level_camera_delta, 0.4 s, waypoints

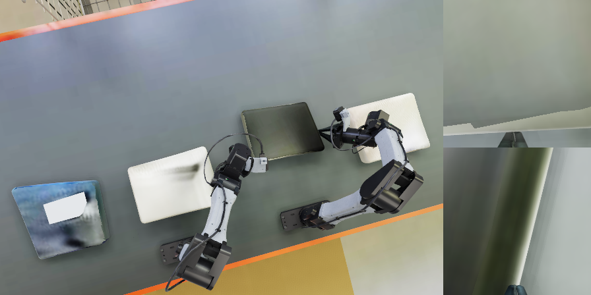R 472 1069 72, -72 68 17, 66 58 47, 0. L 190 1063 -1, 48 79 39, 11 39 -91, 0. Camera 1106, 9 100 1, 100 -9 0

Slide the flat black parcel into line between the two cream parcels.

R495496435496494504500 L546470424501512489500
